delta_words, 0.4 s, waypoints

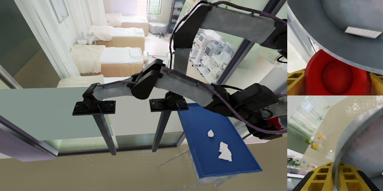R 564 210 235, 70 37 -61, -69 58 -43, 5. L 478 377 224, 93 36 -8, -9 1 -100, 67. Camera 732, 4 74 67, 100 -5 0

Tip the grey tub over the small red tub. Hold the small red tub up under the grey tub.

R left 21 up 17 away 22 tipnear 11 tipright 15 close 5 L up 4 tipaway 0 close 5
